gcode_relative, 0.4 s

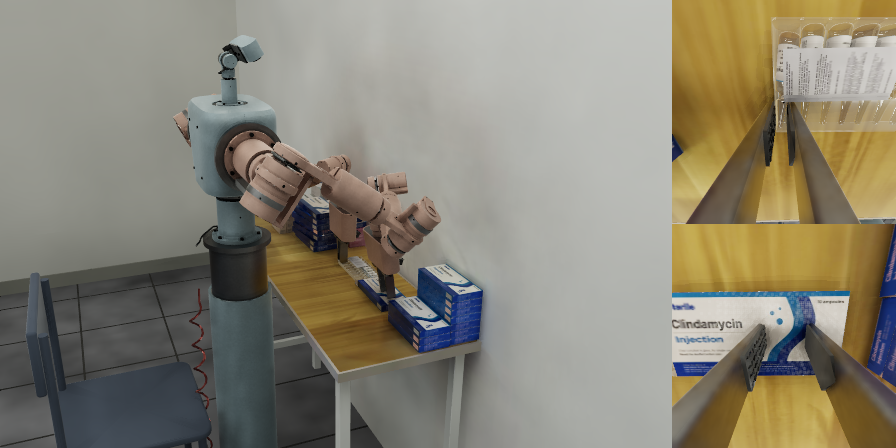R 407 -112 35, 17 -1 -99, -4 -100 0, 37. L 390 187 18, 0 0 -100, -4 -100 0, 10. Camera -383 -1654 871, 35 87 -34, 93 -38 0

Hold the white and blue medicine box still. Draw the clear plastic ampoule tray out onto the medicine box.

T1 G91 G1 X0.0 Y0.0 Z0.0 A0.0 B0.0 C0.0 S36.2
T2 G91 G1 X0.4 Y3.9 Z0.3 A0.0 B0.0 C0.0 S3.6
